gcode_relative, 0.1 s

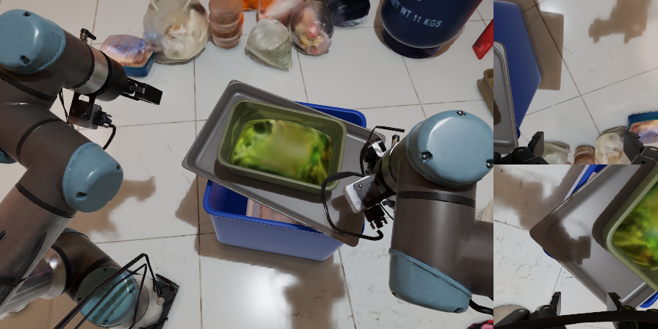R 333 -145 431, 32 -6 -95, 70 69 20, 56. L 371 369 430, 47 0 -88, -2 100 -1, 88. Camera 7 9 1016, 43 14 -89, 33 -94 1

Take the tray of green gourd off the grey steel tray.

T1 G91 G1 X-4.0 Y23.7 Z-0.6 A1.6 B0.8 C-4.7 S40.5
